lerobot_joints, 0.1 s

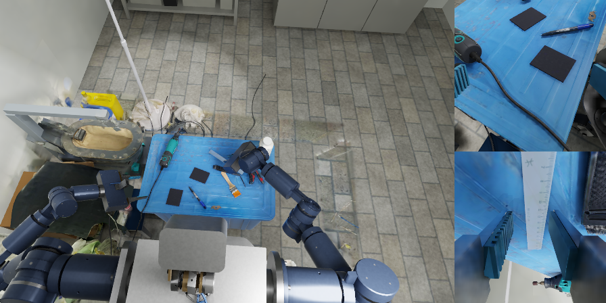R joints 150 -108 22 27 59 -46 -18, 570 -41 31, 31 45 -84, -83 55 -1, 28. L joints -70 -43 101 -132 -65 49 35, 362 320 140, 37 -70 -61, -89 -47 0, 92. Camera -20 -47 1256, 46 1 -89, 6 -100 2
{"right_j1.pos": 150.1, "right_j2.pos": -107.5, "right_j3.pos": 22.0, "right_j4.pos": 27.1, "right_j5.pos": 59.1, "right_j6.pos": -45.9, "right_j7.pos": -17.9, "right_grip.pos": 30, "left_j1.pos": -70.4, "left_j2.pos": -43.4, "left_j3.pos": 101.2, "left_j4.pos": -132.1, "left_j5.pos": -64.6, "left_j6.pos": 49.4, "left_j7.pos": 35.0, "left_grip.pos": 100}

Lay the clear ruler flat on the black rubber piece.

{"right_j1.pos": 150.3, "right_j2.pos": -108.3, "right_j3.pos": 21.8, "right_j4.pos": 26.0, "right_j5.pos": 59.1, "right_j6.pos": -45.9, "right_j7.pos": -17.3, "right_grip.pos": 30, "left_j1.pos": -70.3, "left_j2.pos": -43.6, "left_j3.pos": 101.4, "left_j4.pos": -132.2, "left_j5.pos": -64.4, "left_j6.pos": 49.3, "left_j7.pos": 34.8, "left_grip.pos": 100}
